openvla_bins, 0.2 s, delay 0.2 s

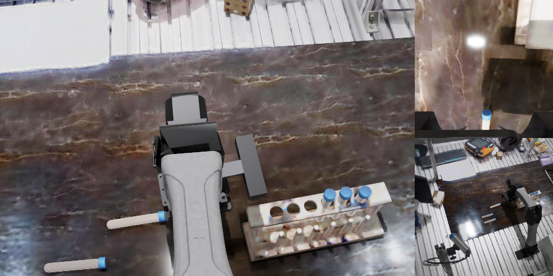R -62 106 786, 2 35 94, 20 92 -35, 42. Camera 805, 0 -50 -86

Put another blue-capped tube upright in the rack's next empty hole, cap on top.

126 128 129 126 128 130 145
